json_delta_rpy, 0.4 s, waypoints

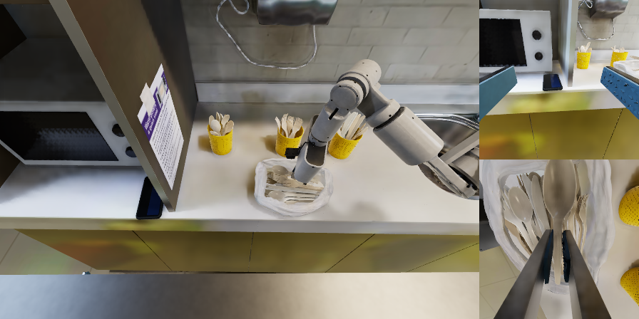R 460 -176 105, 12 9 -99, 95 -30 9, 10. L 159 280 136, 100 -9 1, -9 -100 0, 94. Base. Head 0 52. Camera 60 -1 681, 62 0 -78, -1 -100 0

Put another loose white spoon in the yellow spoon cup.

{"right": {"position": {"x": 40.9, "y": 49.8, "z": 35.8}, "rotation": {"roll": 15.9, "pitch": -12.8, "yaw": -13.9}, "grip": 0.07}, "left": {"position": {"x": 0.1, "y": -0.1, "z": 0.1}, "rotation": {"roll": 0.0, "pitch": 0.0, "yaw": -0.1}}}
